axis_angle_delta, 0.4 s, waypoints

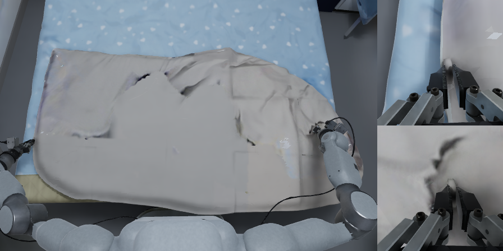R 479 -724 100, 37 -27 -89, -62 -78 -2, 10. L 434 750 61, 61 -5 -79, 6 -99 11, 9. Camera 145 -1 1367, 27 -4 -96, -1 -100 4

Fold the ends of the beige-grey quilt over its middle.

right position: -0.8 -0.1 -0.5; rotation: -0.51 0.77 -0.40 0.8; gripper: 0.0
left position: -0.4 -0.6 1.7; rotation: 0.86 0.48 0.17 0.7; gripper: 0.0
